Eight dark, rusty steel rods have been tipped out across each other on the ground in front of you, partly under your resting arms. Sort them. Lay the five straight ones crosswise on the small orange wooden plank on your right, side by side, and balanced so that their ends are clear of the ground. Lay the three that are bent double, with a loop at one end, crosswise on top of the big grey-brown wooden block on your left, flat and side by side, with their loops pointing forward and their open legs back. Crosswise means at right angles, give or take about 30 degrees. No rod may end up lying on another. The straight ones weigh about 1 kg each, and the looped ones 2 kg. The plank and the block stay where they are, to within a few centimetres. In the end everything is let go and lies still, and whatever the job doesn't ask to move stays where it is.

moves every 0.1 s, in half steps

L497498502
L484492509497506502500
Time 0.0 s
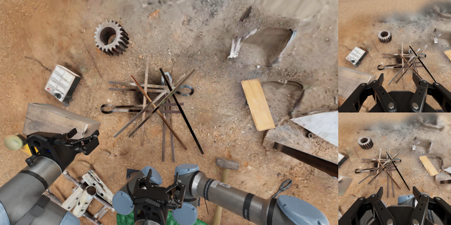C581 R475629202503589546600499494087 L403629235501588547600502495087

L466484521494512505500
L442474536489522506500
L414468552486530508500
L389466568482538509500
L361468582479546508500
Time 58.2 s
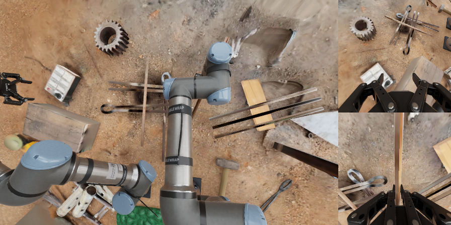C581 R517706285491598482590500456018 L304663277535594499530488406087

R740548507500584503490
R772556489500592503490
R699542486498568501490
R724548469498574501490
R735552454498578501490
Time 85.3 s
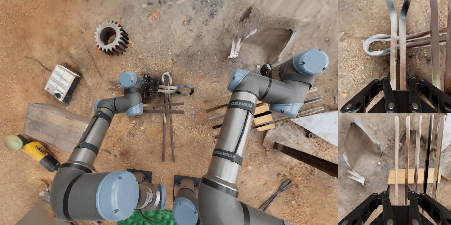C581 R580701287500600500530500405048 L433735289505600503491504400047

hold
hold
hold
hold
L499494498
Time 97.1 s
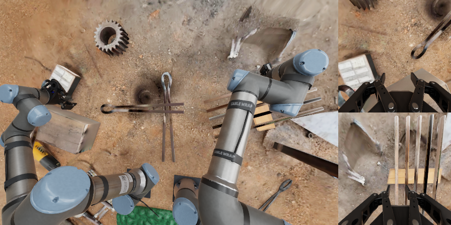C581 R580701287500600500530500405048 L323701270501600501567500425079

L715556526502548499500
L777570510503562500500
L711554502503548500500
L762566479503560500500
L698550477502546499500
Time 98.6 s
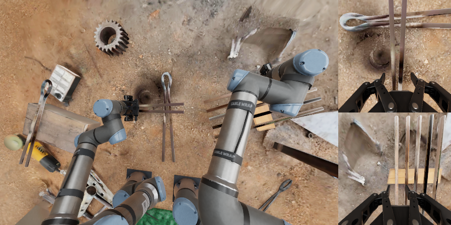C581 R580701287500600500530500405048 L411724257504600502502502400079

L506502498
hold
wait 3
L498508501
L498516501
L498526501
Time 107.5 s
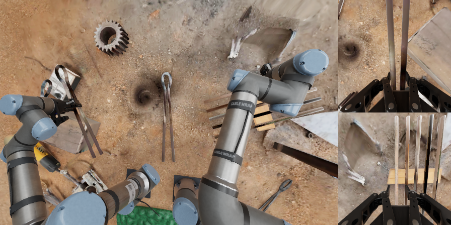C581 R580701287500600500530500405048 L337691257500600500409500459048

L345506444500560500490
L349506438500560500490
L354508435500558500490
L360508433500556500490
L367508430500554500490
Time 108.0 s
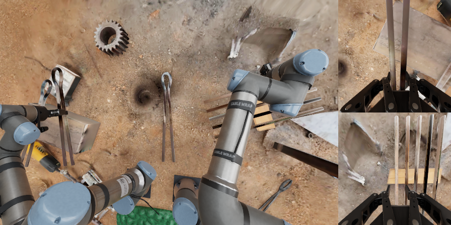C581 R580701287500600500530500405048 L315692248500600500401500488048

L374508429500552500490
L383508428499550498490
L393508430499546498490
L402508433499542498490
L412506436500538500490
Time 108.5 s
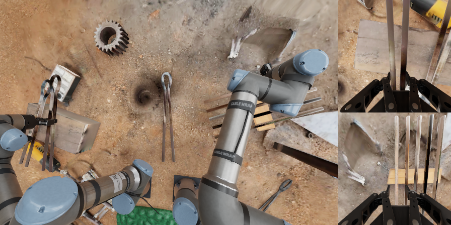C581 R580701287500600500530500405048 L299693239500600500401500512048

L421506442500534500490
L433506448500530500490
L445506456500524500490
L456506465500520500490
L468506474500514500490
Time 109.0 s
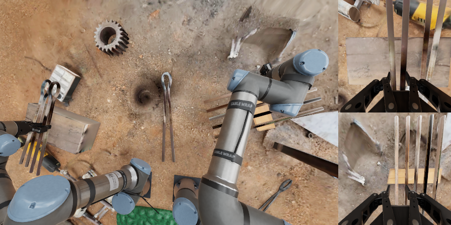C581 R580701287500600500530500405048 L288693230500600500404500528048

L480504483500508500490
L489504488
L494502495
L498502497
L498502497
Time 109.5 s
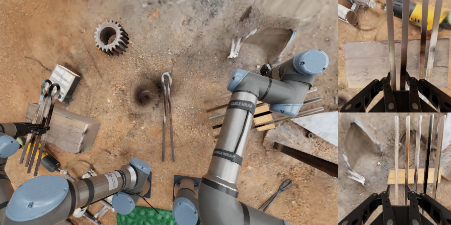C581 R580701287500600500530500405048 L286693229500600500405500530048

L499502498
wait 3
L497512500
L499522498
L499532498
L502540499
L502538499
L502536499
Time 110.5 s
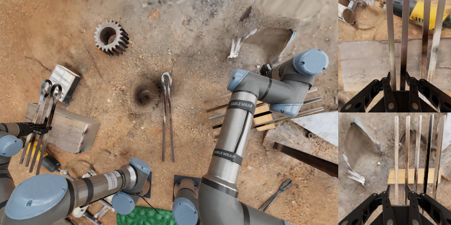C581 R580701287500600500530500405048 L286697229499600500405499531048

L502530499
L502524499
L502520499
L502516499
L503512500499500498523
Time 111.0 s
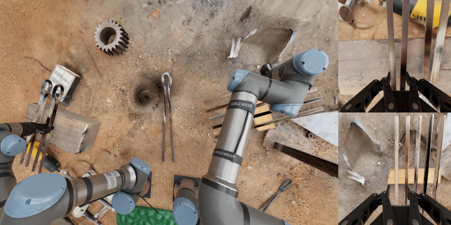C581 R580701287500600500530500405048 L286700229500600500405499531048

L503508500499500498523
L503504500499500498523
L502502499499500498523
L503502500499500498519
L504502499499500498505
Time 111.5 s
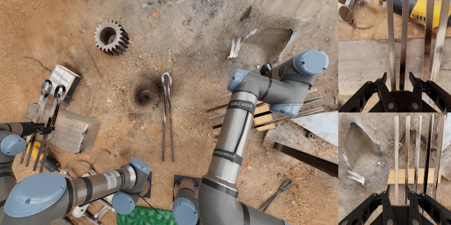C581 R580701287500600500530500405048 L285700229500600500405500531071

L504496499
L504488499
L504466499499500498515
L504446499500500500515
L504412499500500500514
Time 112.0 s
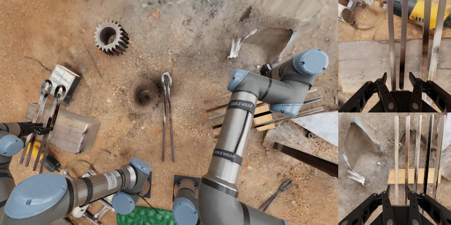C581 R580701287500600500530500405048 L285698229500600500405500531071

L504384499502500499514
L504402499
L504430499
L504460499
L504482499
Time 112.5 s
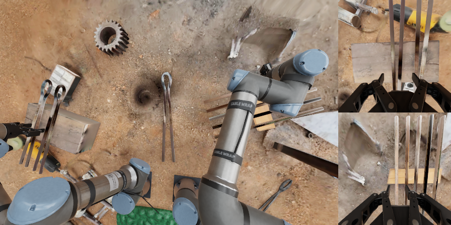C581 R580701287500600500530500405048 L286684229499600500405499531085

L504492499
hold
hold
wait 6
L505504506
L521510522
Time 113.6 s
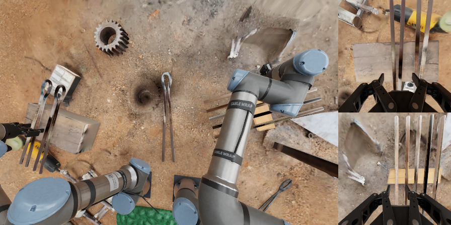C581 R580701287500600500530500405048 L286683229500600501405500531085

L545518546497498500500
L578528577498494501500
L613536608498492501500
L651546632500490500500
L692554649500488500500
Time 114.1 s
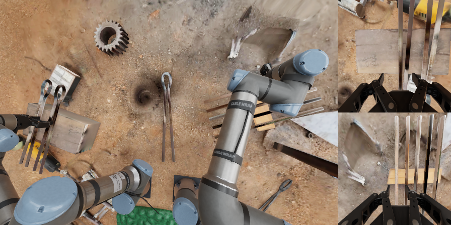C581 R580701287500600500530500405048 L296687239500600500404500528085

L658544617500490500500
L687550622500490500500
L717556622500488500500
L679546596500490500500
L719554598501488502500
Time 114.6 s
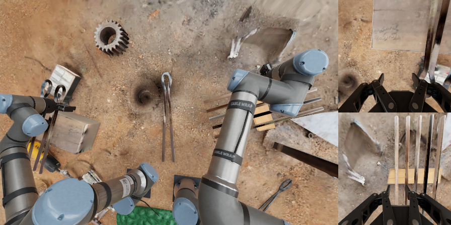C581 R580701287500600500530500405048 L327695260500600500403500522085

L752560593501486502500
L708548571501490502500
L746556565501488502500
L774560549500486500500
L724550535500488500500
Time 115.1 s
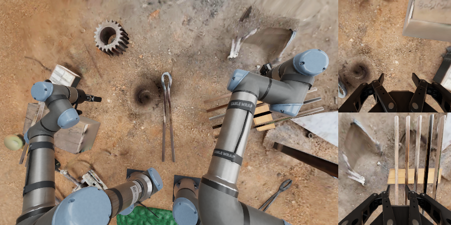C581 R580701287500600500530500405048 L359703270500600500401500517085

L754556519500486500500
L774560499500486500500
L721548494500488500500
L742552476501488502500
L751554454501486502500
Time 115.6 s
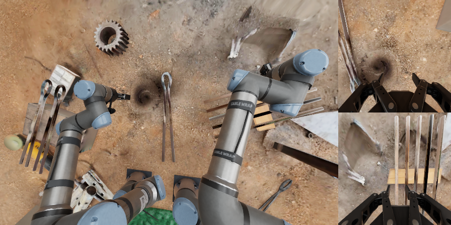C581 R580701287500600500530500405048 L400712272500600500400500509085

L699542458501490502500
L711546442501488502500
L711546424500488500500
L716548408500486500500
L710548397500486500500
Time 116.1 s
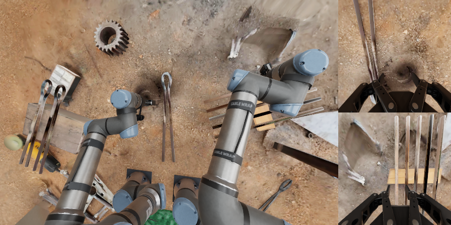C581 R580701287500600500530500405048 L432719263500600500400500503085

L689544396500488500500
L660538400500490500500
L626530415500492500500
L589522436500494500500
L556514458
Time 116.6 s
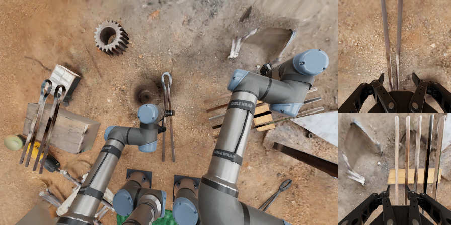C581 R580701287500600500530500405048 L455724249500600500400500498085

L532508476
L516504488
L508502494
hold
hold
